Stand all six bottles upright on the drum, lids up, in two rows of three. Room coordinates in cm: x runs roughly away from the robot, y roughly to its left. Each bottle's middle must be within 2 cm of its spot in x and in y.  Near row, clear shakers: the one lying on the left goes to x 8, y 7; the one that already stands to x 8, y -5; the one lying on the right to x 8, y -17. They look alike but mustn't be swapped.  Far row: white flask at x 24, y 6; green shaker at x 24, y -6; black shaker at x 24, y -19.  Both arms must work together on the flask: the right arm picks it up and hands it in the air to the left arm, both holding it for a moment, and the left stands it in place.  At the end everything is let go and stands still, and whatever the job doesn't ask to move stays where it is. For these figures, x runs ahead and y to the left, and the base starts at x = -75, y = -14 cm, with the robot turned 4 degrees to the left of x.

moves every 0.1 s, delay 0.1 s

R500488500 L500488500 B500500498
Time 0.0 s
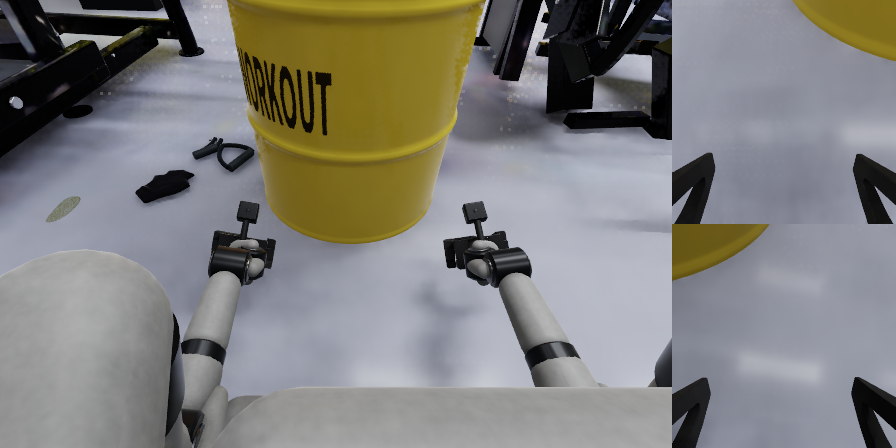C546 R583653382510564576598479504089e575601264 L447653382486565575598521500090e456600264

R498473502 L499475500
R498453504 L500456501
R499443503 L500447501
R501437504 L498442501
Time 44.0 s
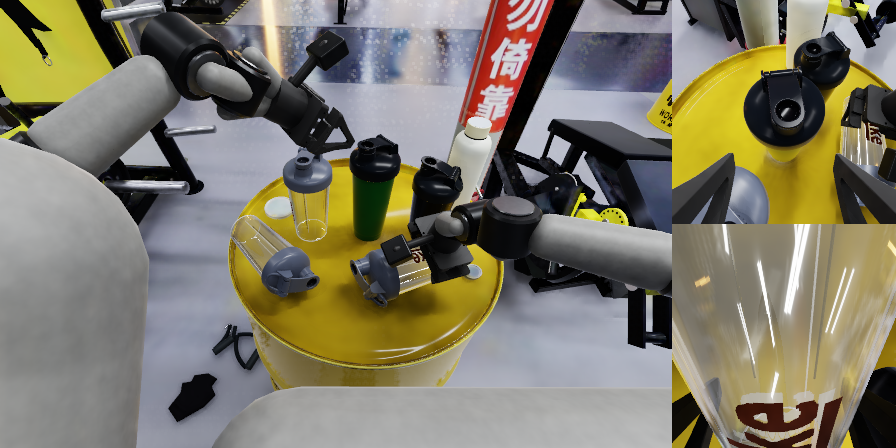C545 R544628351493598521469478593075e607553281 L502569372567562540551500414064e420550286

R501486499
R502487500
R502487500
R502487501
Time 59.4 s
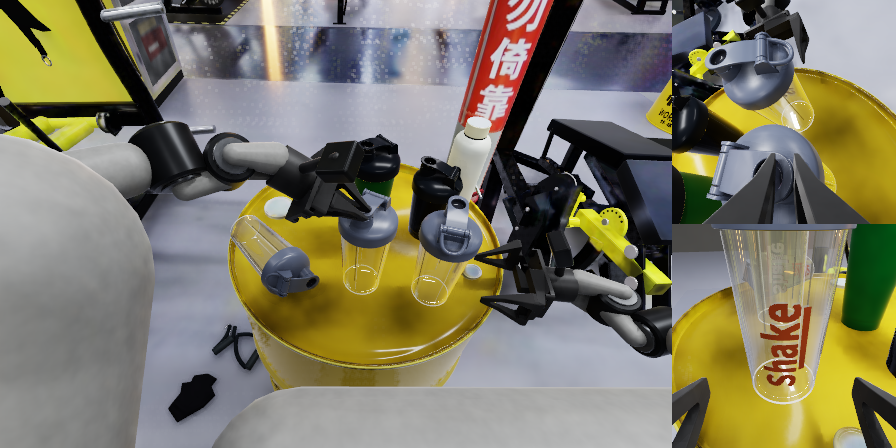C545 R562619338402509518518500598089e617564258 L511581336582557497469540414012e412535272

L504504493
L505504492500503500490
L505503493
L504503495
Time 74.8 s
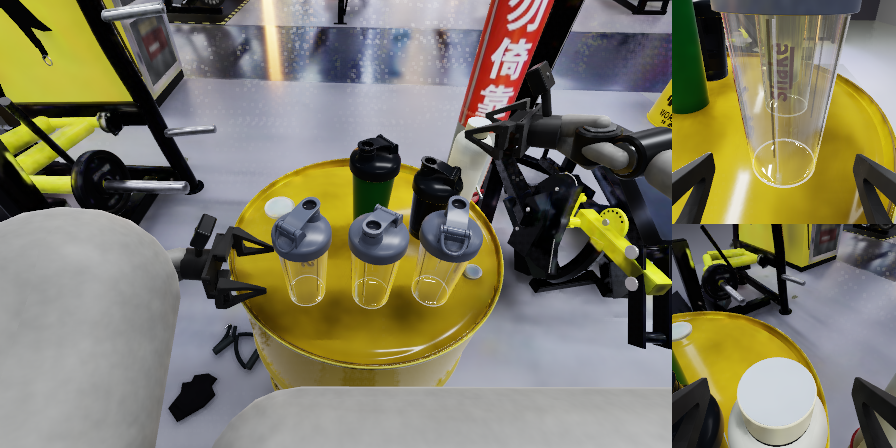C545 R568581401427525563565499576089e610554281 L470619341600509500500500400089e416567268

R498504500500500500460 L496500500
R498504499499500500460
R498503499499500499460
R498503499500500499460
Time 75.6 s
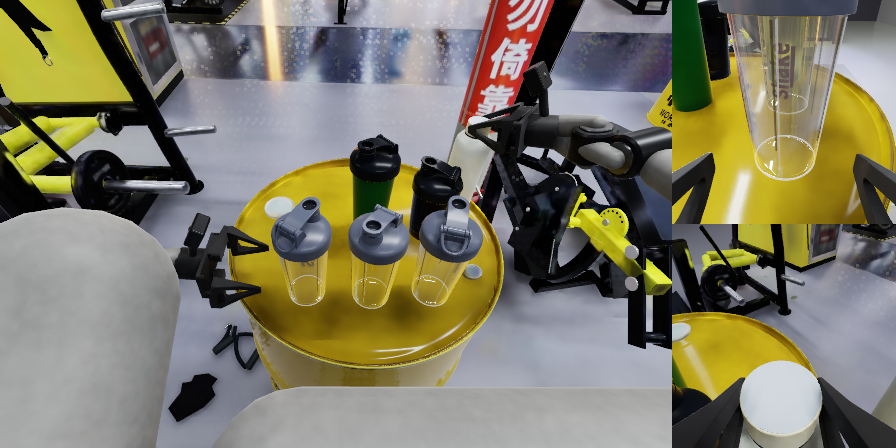C545 R568581401427525564566499575043e610554282 L468618341600509500500500400089e416567268

R500488499
R500485500
R500483501
R500481501
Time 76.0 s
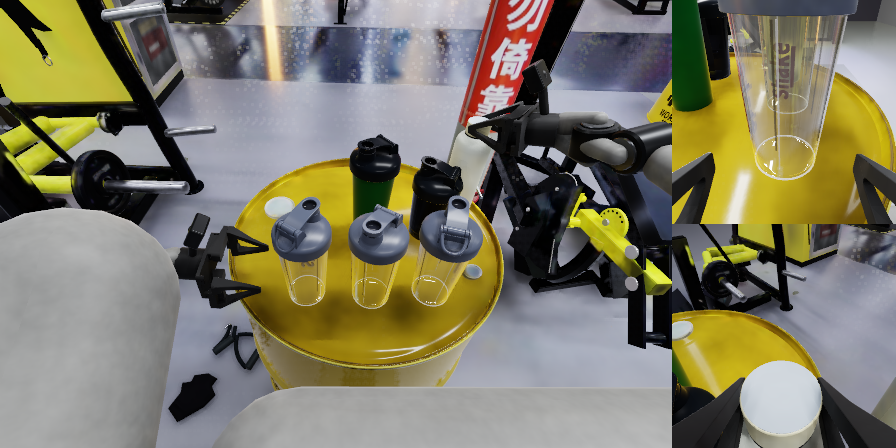C545 R567581401427528563566501575043e610553281 L468618341600509500500500400089e416567268

R500481501
R500481501
R500480502
R500482502
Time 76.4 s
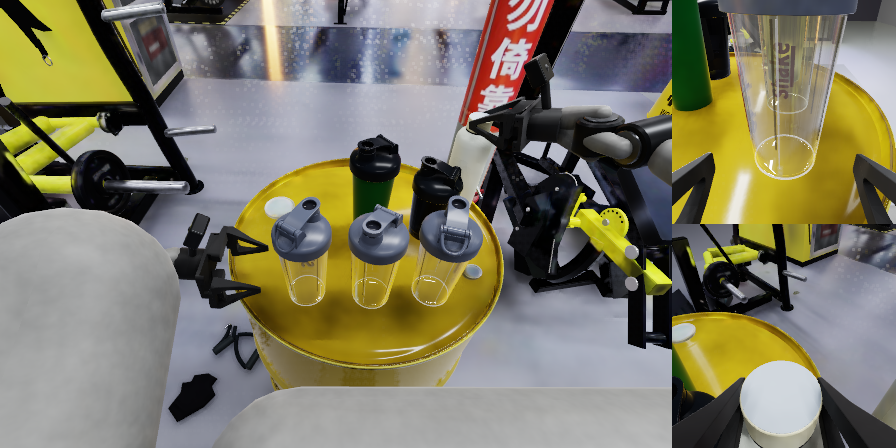C545 R567578400427528563566501575043e611552281 L468619341600509500500499400089e416567268

R501485502
R501487501
R501487501
R501487502
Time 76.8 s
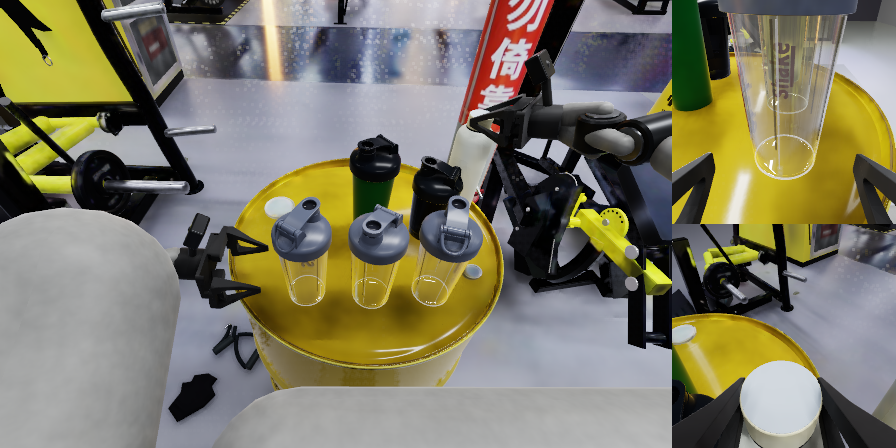C545 R567577400427528563566501576043e611551281 L468619341600509500500499400089e416567268

R501488502
R501489502
R500492501
R500496500
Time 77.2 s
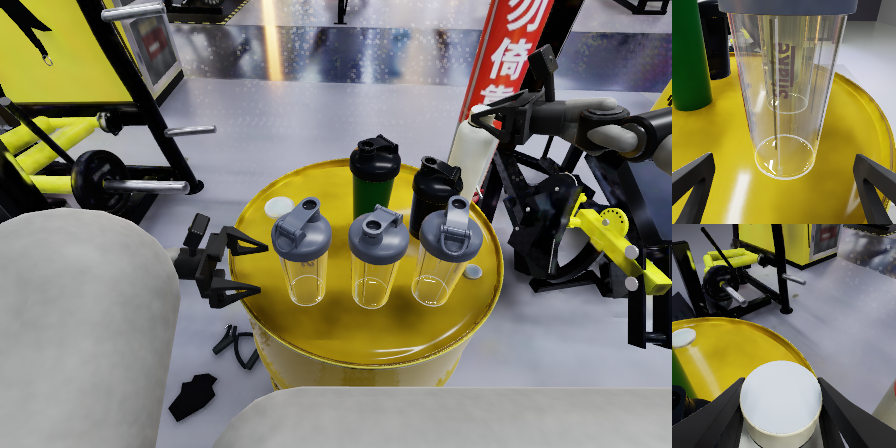C545 R567575401427527563566500575043e611550281 L468619341600509500500499400089e416567268

R500498500
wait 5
R495496506 L499496507
R490494512 L498492515499498500500
R481489518501499500490 L499485527500496500500
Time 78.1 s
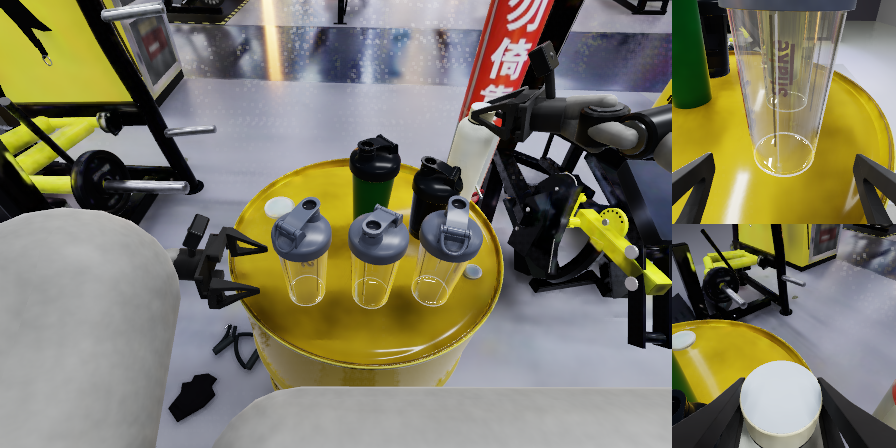C545 R567573402427526563566500575043e610550282 L468619342600509500501498400089e416567269

R474487521 L500478536501496500500
R479490514500498500490 L500483527502497500500
R476490510 L504484525501497500500
R472491511499497499490 L506484529500496500500
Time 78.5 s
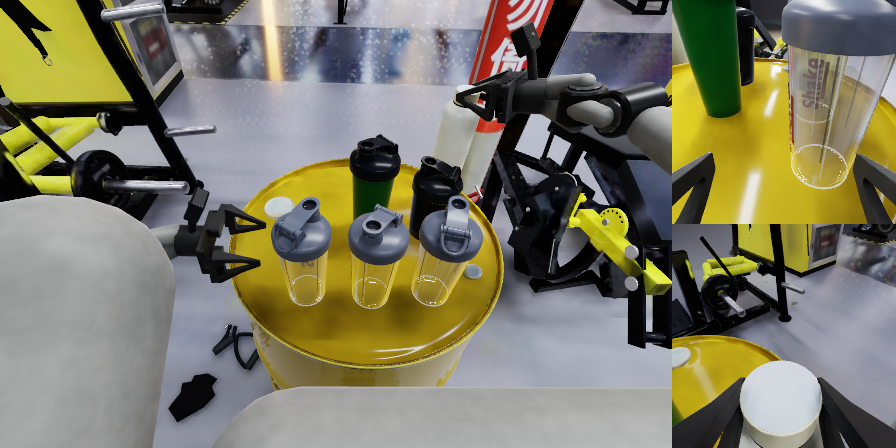C545 R560568409427525563565499576043e605551289 L467613352599510505505499400089e418566273

R468490512499497499490 L507480533501495500500
R465486509499497500490 L510477534502496500500
R464486507499497500490 L511478534501496501500
R466487506500497499490 L513480532500496501500
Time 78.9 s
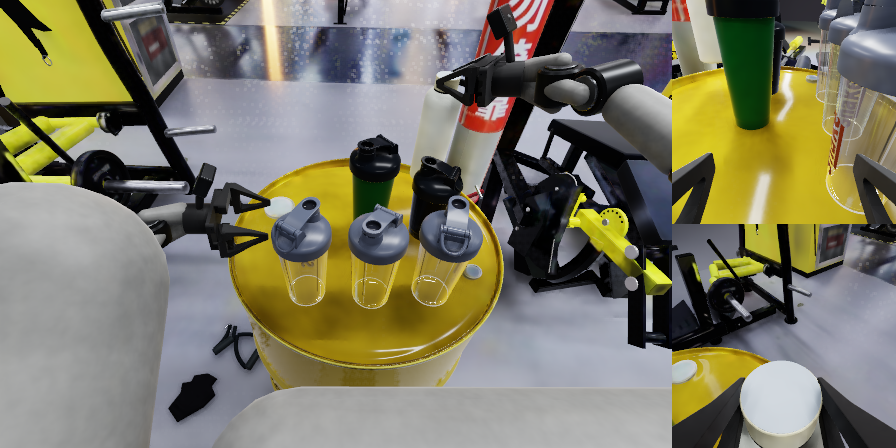C545 R549563413425525561563500578043e599549295 L469607364599510511511498401089e420565277

R466487505 L515479532501496501500
R466489504499498499490 L515479532501495500500
R466489503 L516479530501495500500
R465488502499498499490 L517479530501496501500
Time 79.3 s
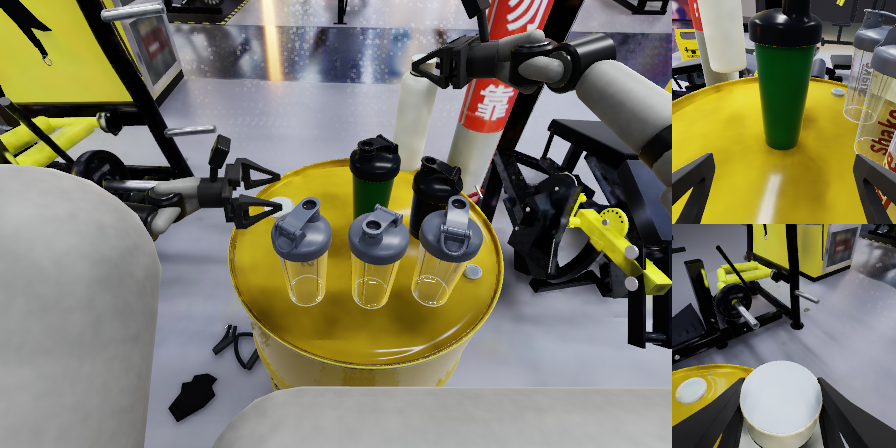C545 R537556415423525559561500579043e594547300 L475600375598510517517497402089e424564283

R465489503 L519479530501496501500
R466488503500498499490 L519478530501496500500
R469490502 L520479529501496500500
R473493502 L521480529501496501500
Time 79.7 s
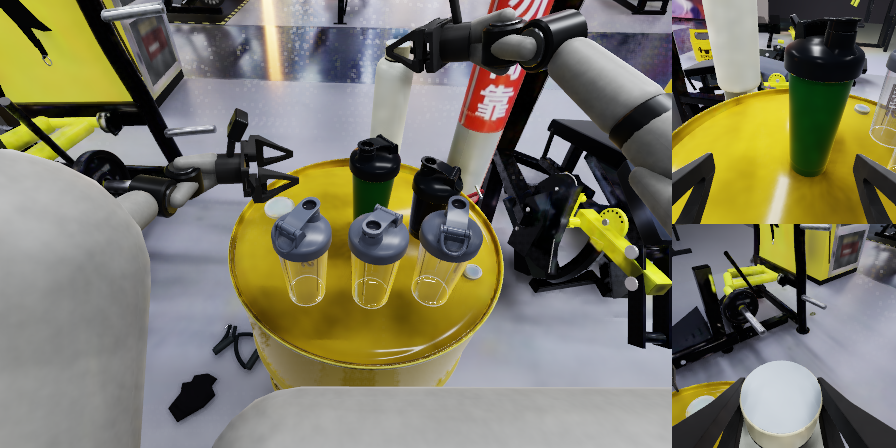C545 R524550416422525557559500581043e588545304 L481594386597511522523497403089e428562289

R475494503 L522480528501496501500
R479496502499499498490 L523479528501496500500e517499516
R483498502 L522480528501496500500e519499516
R487499502 L523483525501497500500
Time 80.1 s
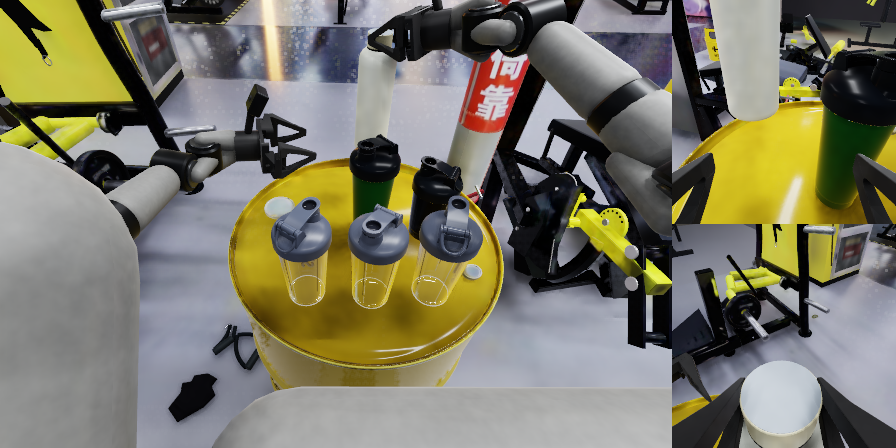C545 R517546417422525557559500581043e583543306 L488588397595512528528498404089e434561295

R491501500 L516488515
R494502499 L513488513501498500500
R497504500 L509490515501497501500
R497504500 L511489515
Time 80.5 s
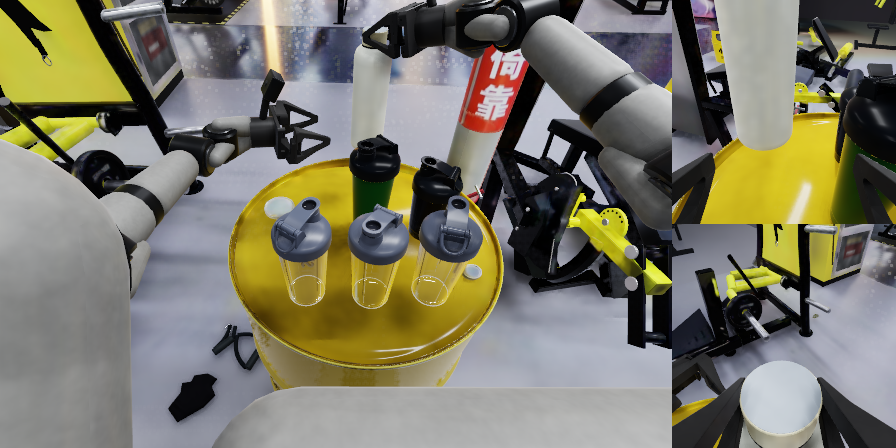C545 R515546418422526556558500581043e581542307 L494584403595512530531498405089e439560300

R497504500 L512488512501498500500
R497504500 L510490509
R497503500 L507493508
R499502500 L506494508
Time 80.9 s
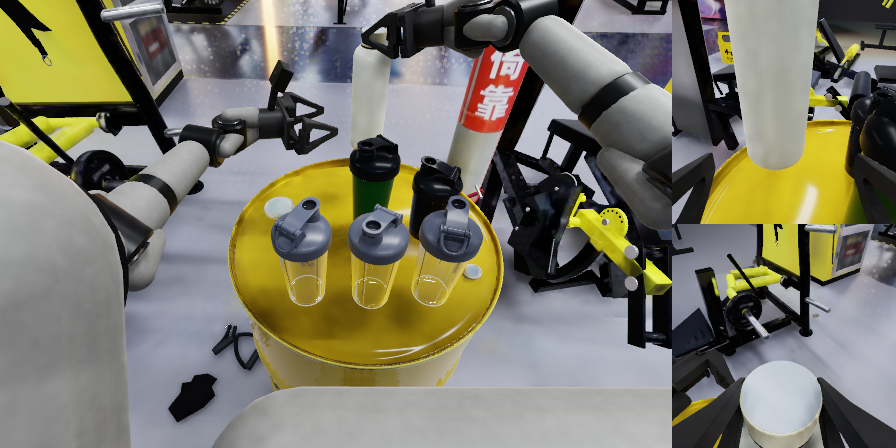C545 R514546418422526556558500581043e581542307 L497582407594512533533499406089e443559302

L507493507
L508492506500499501500
L508493506
L504494505
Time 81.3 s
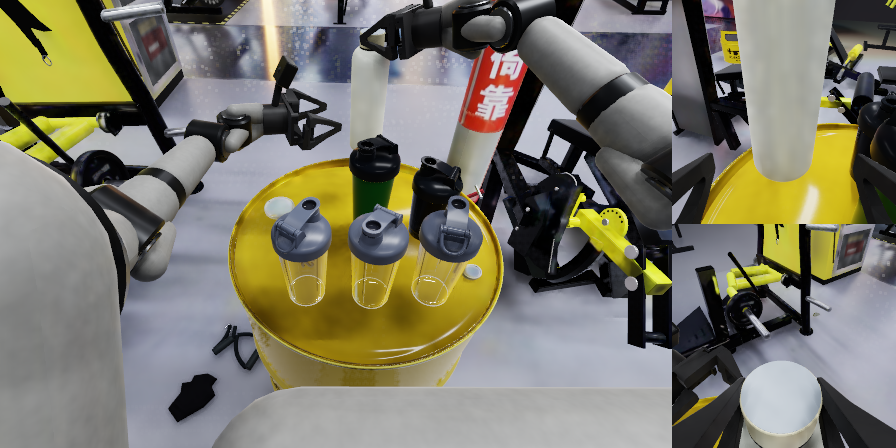C545 R514547418422527556558500581043e581542307 L499581410593512534534498406089e445558304

L504495502
L502497501
L502497501
L501497501
L501497501
L501497501
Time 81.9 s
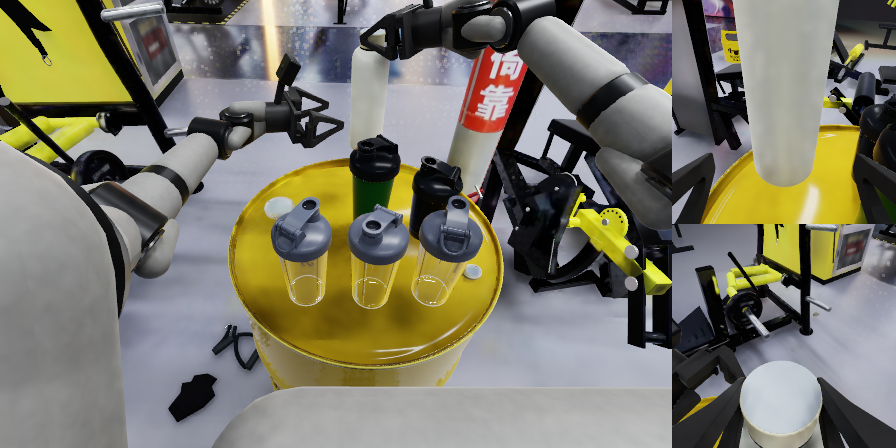C545 R514547418422527556558500581043e581542307 L500580410593512534534498406089e446557304

L500497501
L500497501
hold
hold
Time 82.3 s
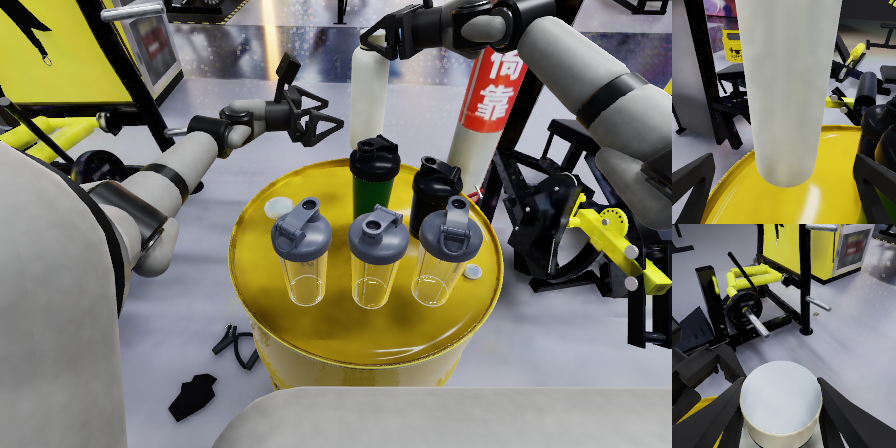C545 R514547418422527556558500581043e581542307 L500580410593513534535498406089e446557305

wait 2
L508504502500500499500
L516507504
L527509506500501498500
L530507507
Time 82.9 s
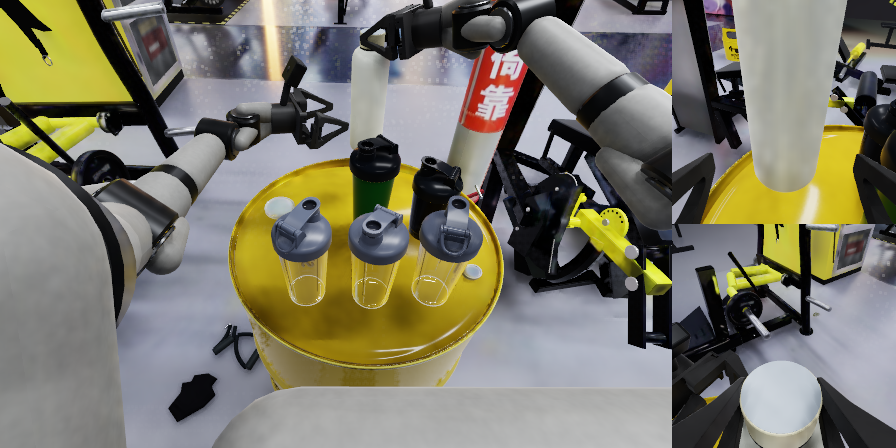C545 R514547418422527556558500581043e581542307 L503582412593513534535498406089e450557306

L523502505
L520498504
L516498505
L516499504
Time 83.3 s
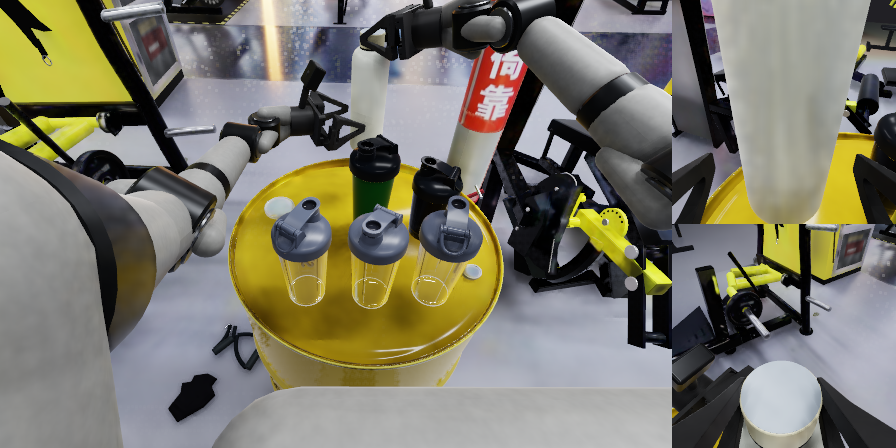C545 R514547418422527556558500581043e581542307 L511584414593512535535498406089e459556310

L517499502
L514498502
L511499501
L510500501
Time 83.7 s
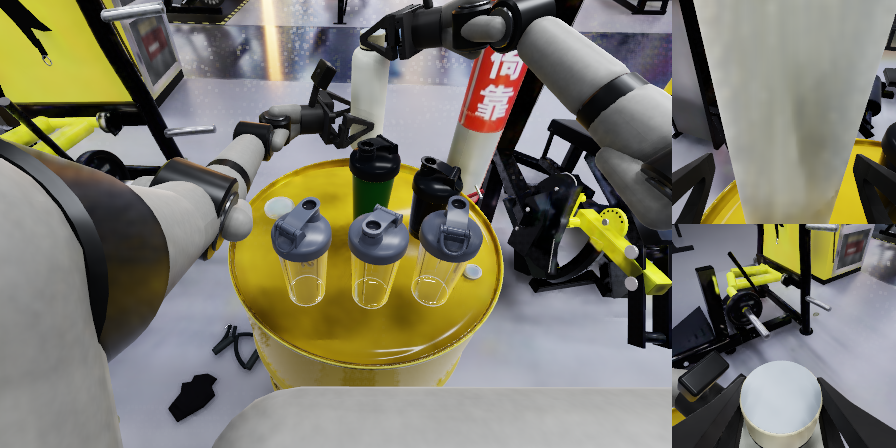C545 R514547418422527556558500581043e581542307 L516584416593512535535498406089e465555311

L510501501
L508503499
L508505498
L506503499
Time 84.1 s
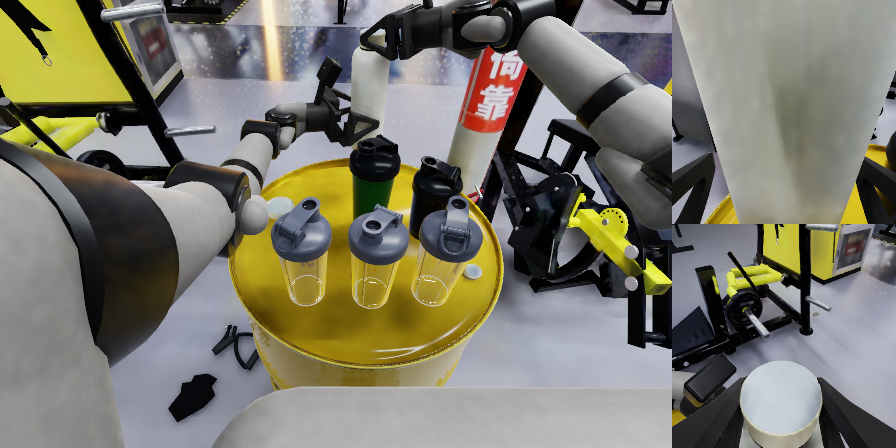C545 R514547418422527556558500581043e581542307 L518584417593512535535499406089e468556312

L505500499500500499460
L504500499500501499460
L500500500500500499460
L501499500500500499460
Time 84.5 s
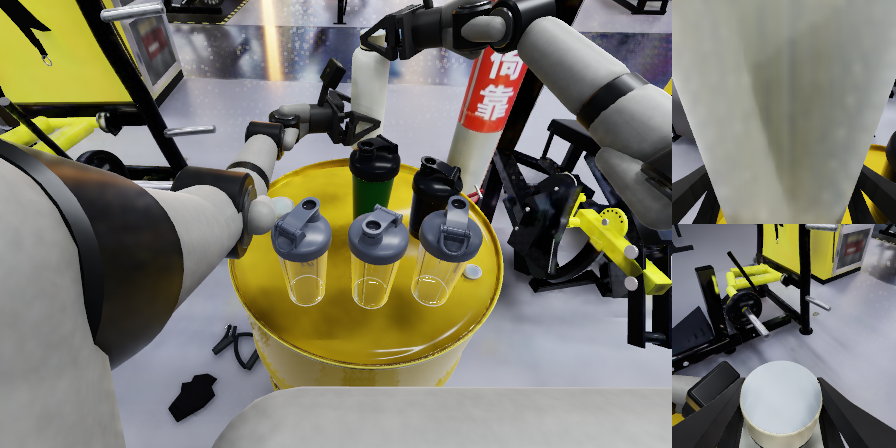C545 R514547418422527556558500581043e581542307 L520584417593512534534499406072e469557312

L500499500500499499460
L500499500500500499460
hold
R500498500
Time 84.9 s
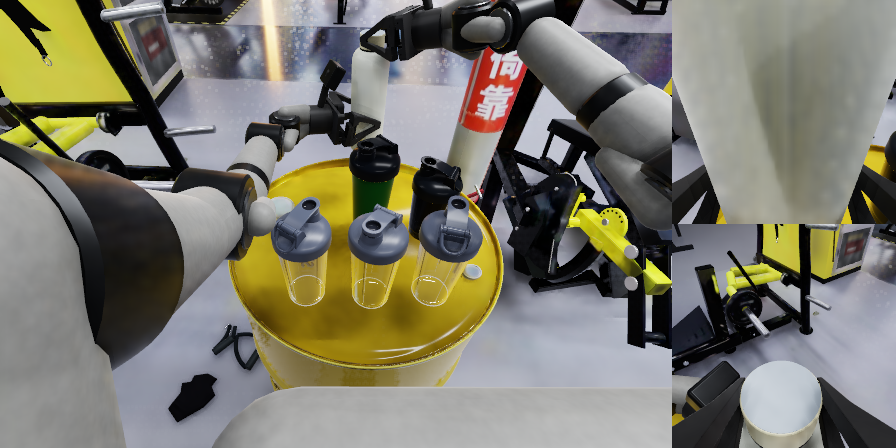C545 R514547418422527556558500581043e581543307 L520585417593511534534499406072e469557312

hold
hold
hold
hold
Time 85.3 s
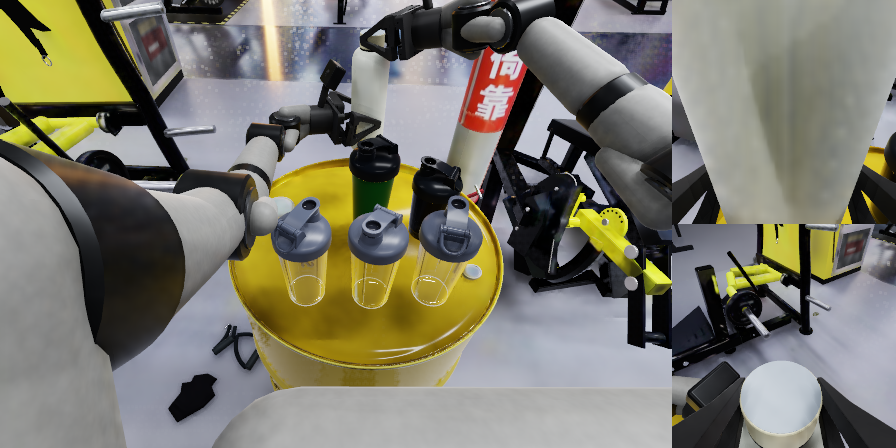C545 R514547418422527556558500581043e581543307 L520585417594511534534498406072e470557312

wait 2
R500499500500500500540
R500499500500500500540
R500499500500500500540
R499500500500500500523
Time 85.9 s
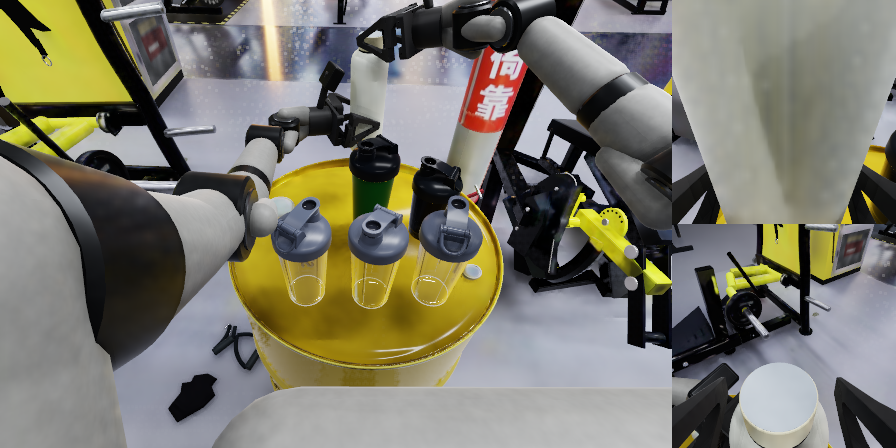C545 R514547418422527556558499581074e581542307 L519586417593511534534498406072e470558312

R499500500500500500508 L501497500
L501497500
L501497500
hold
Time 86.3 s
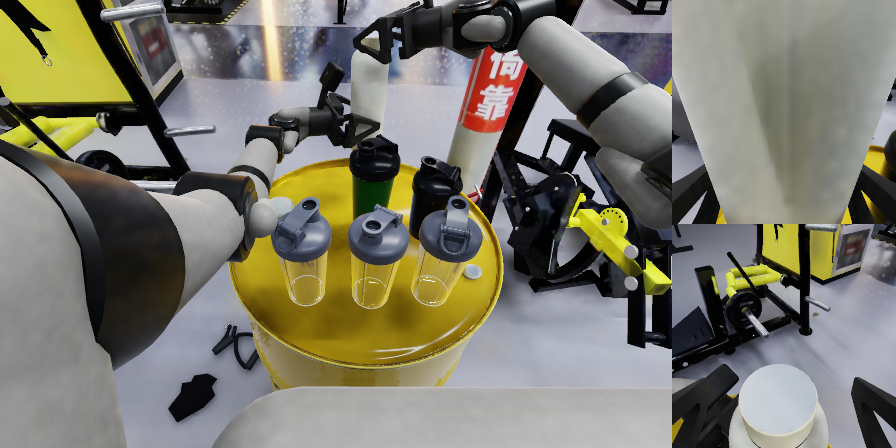C545 R514547418422527556558499581089e581542307 L519585417594511534534498406072e470558312

hold
R506498496
R511496491
R521494486
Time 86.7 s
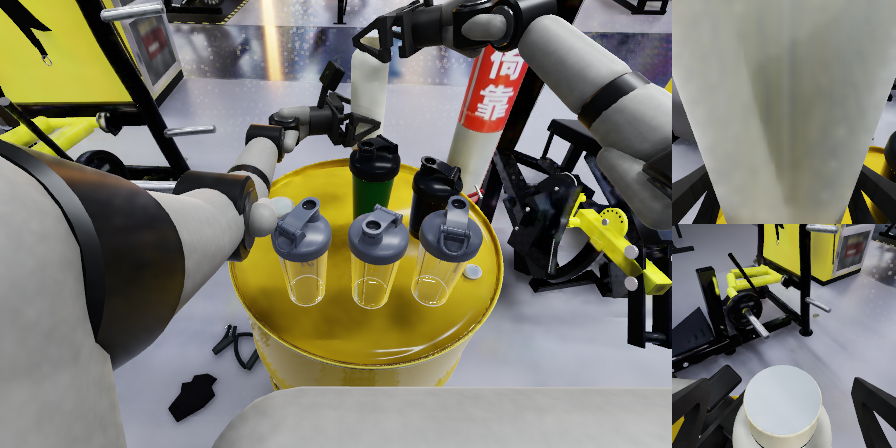C545 R514545417421526556558499582089e582542307 L520585417594511534534498406072e470557312

R530497484
R533497484 L494505497
R532495484 L488511494
R524497487 L477519490500501501490
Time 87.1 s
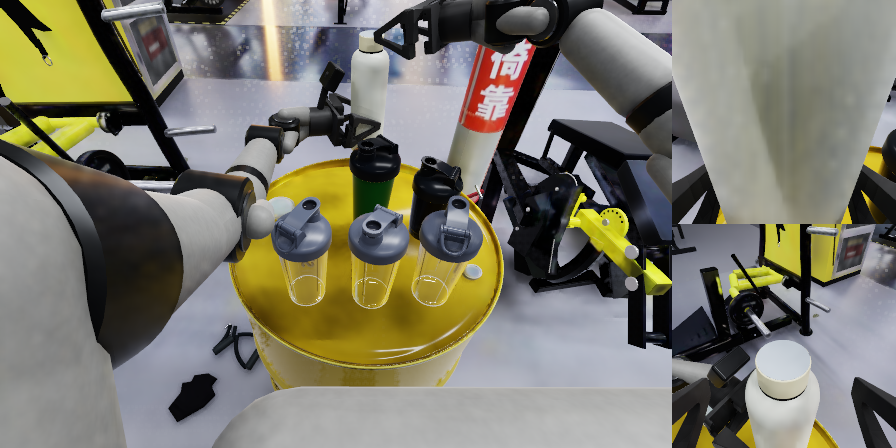C545 R523542410421526556558499582089e591542302 L519586416594510533533498406072e468558311

R518499491 L471524488
R511502495 L478521489
R505501497 L480521486500501501490
R502501499 L480517483
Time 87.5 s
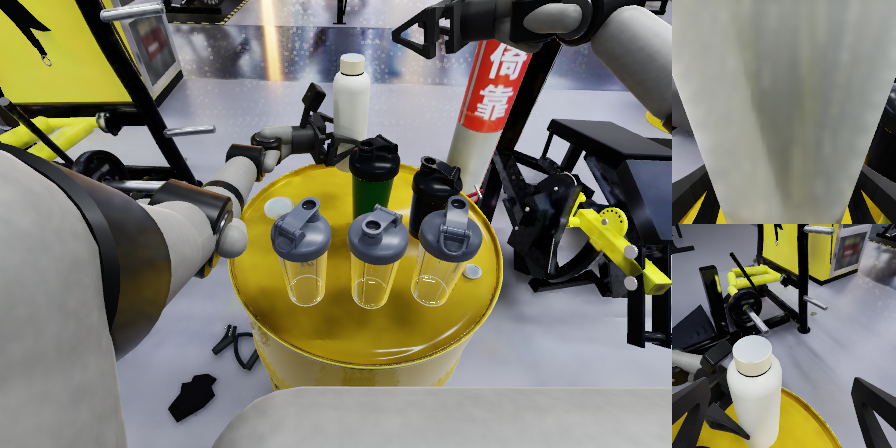C545 R529541407422526556558498581089e596542298 L510595411594512532533497406072e461561309

L474519483501502500490
R502501500 L478516490
L483515485e479517485
L485515478e471522477
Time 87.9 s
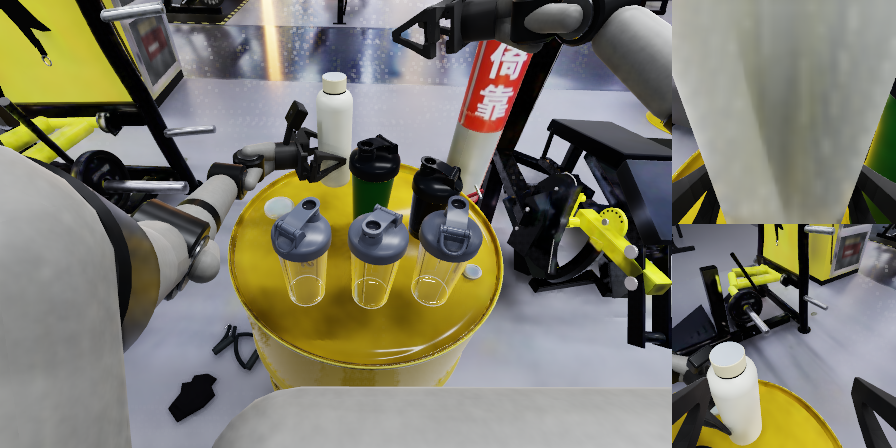C545 R529541407422526556558499581089e597542298 L502600406594512531531498405072e454565305

L478521475
L480519485
L484513480499498501490
L489505473
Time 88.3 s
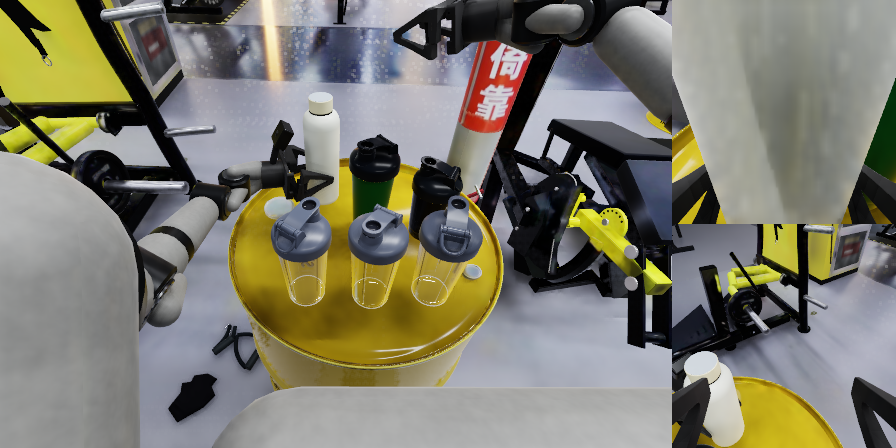C545 R529541407422526557558499581089e597542298 L496607398594512531532497405072e445571297

L483508467501499501490
L482512480499498502490
L489515480499498501490
L497511480
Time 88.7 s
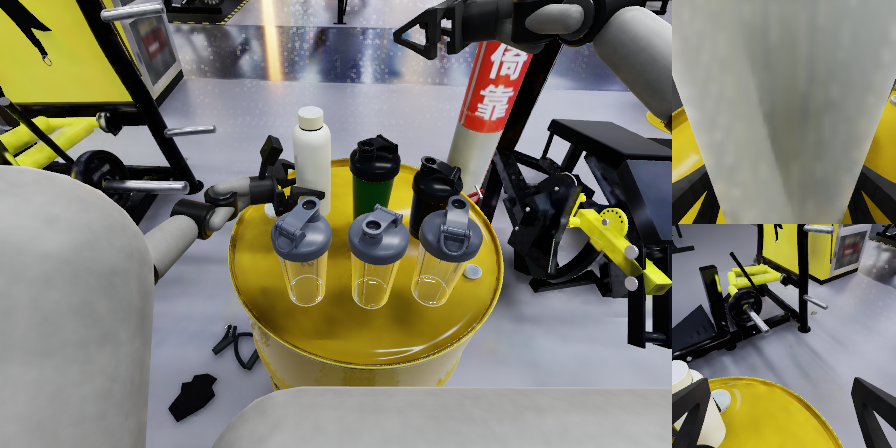C545 R529541407422526557558499581089e597542298 L491609389594513533533498406072e434573288

L498510479501499500490
L497511485
L498510492
L500508498
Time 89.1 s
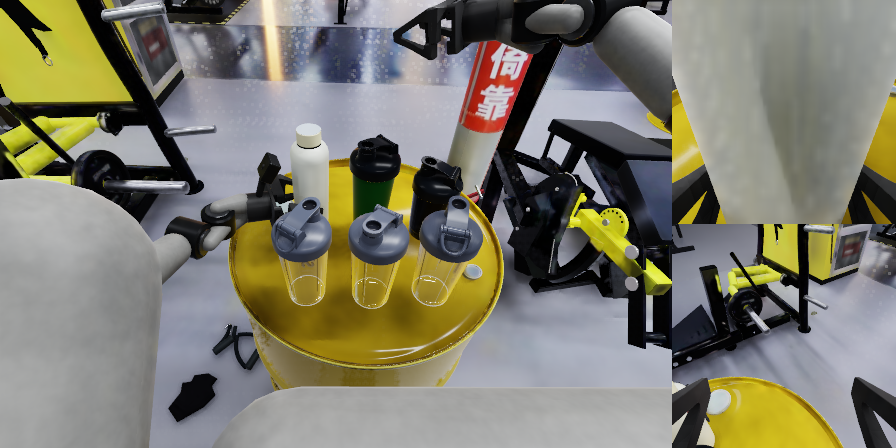C545 R529541407422526557558499581089e597542298 L490614382593514534534498406072e430575283

L501509499
L501510498
L501509497
L502506498
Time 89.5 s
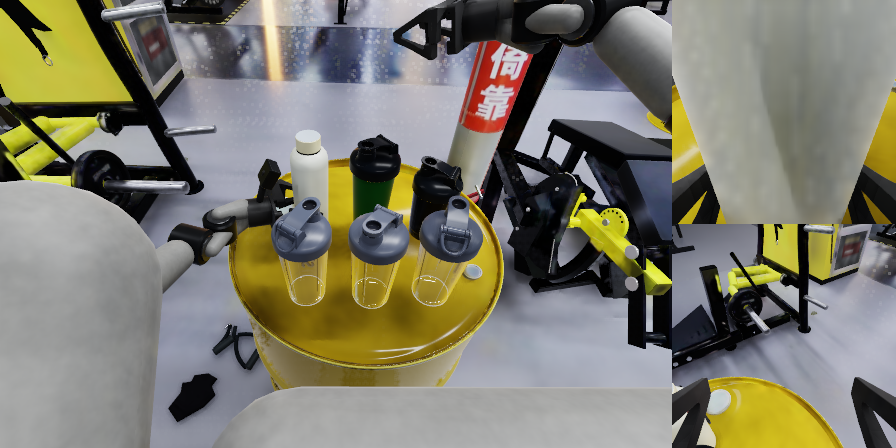C545 R529541407422526557558499581089e597542298 L490617382593514534535498406072e432576283

L501506499
L501506499
L502505498
L501504497
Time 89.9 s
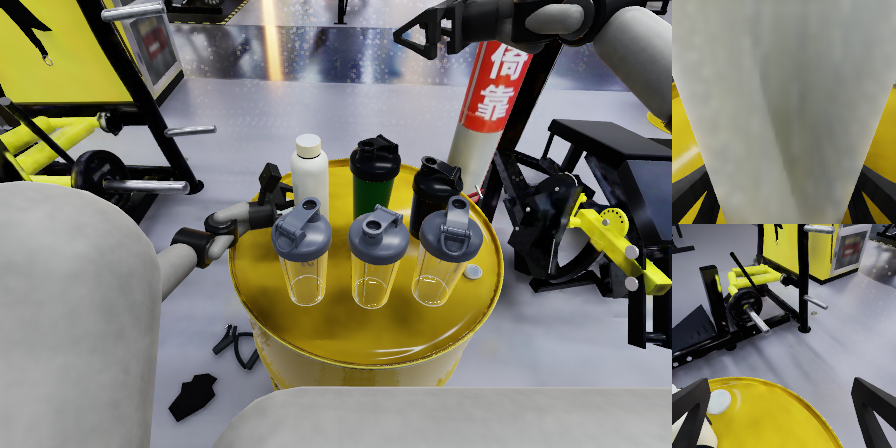C545 R529541407422526557558499581089e597542298 L490619382593513534535499406072e433577284

L501504497
L500503497
L500504497
L500504497
L500502498
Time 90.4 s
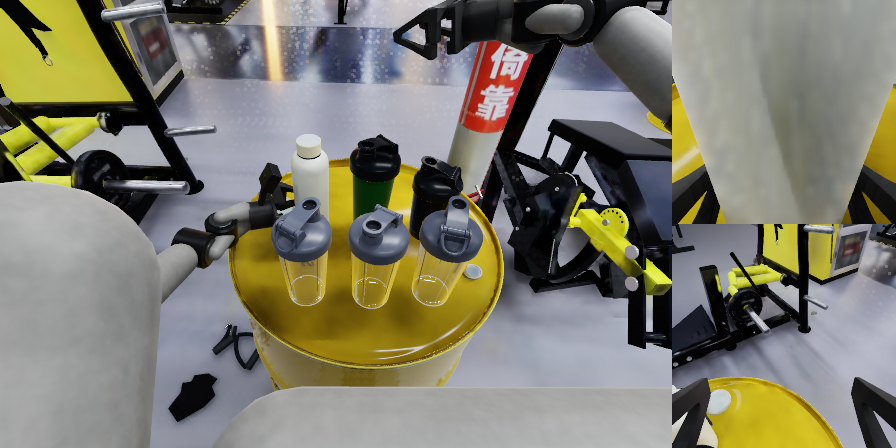C545 R529541407422526557558499581089e597542298 L491619382593513534535499406072e434578284

L500502498
L501502498
L501502498
L500502498
L500502498
L500502499
hold
L500501499500500500519
L500500500500500500519
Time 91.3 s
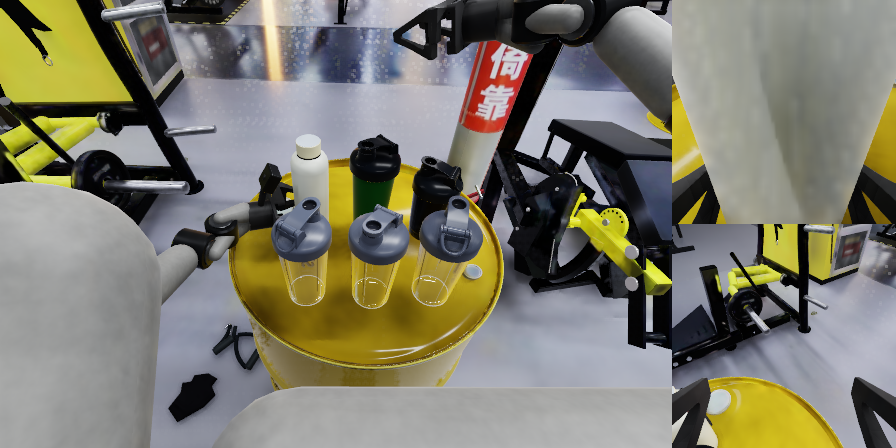C545 R529541407422526557558499581089e597542298 L490619382593512534534500406073e434578284

L500500500499500500517
L499498501
L500496501
L501497501
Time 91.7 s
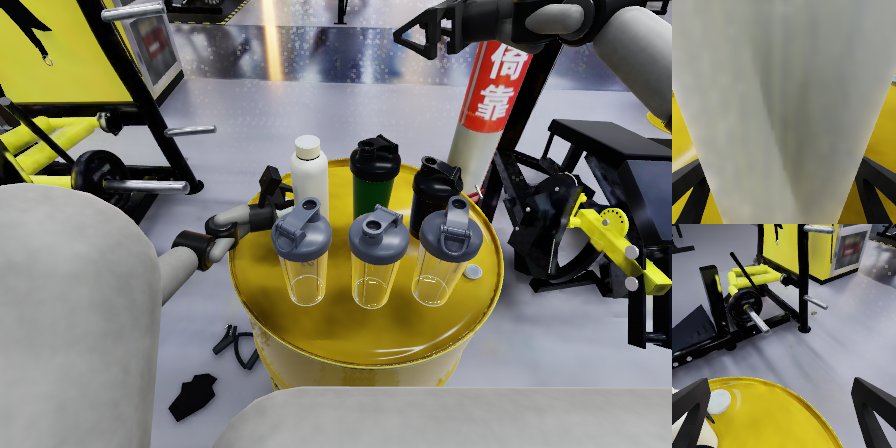C545 R529541407422526557558499581089e597542298 L491620382593513534534499406089e433578283

L500498501
L493497499
L486496496
L476496492
L474495491
L479497493
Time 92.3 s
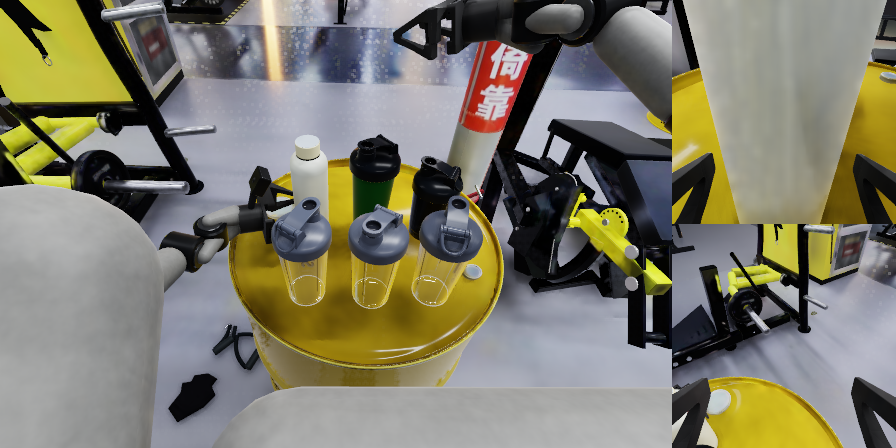C545 R529541407422526557558499581089e597542298 L485619380593513534534498406089e431577282

L483498494
L486496494
L487496495
L488497496
